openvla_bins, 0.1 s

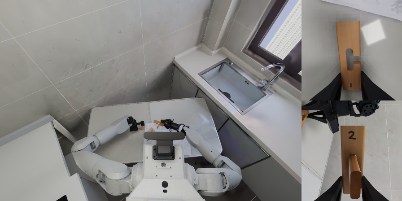R 99 183 1402, -91 -33 24, -2 -57 -82, 27. L -144 273 1541, 19 50 84, 16 83 -53, 27. Camera 1445, -2 -55 -83

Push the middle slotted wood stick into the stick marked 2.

128 128 128 128 128 128 49 129 128 120 127 129 128 0
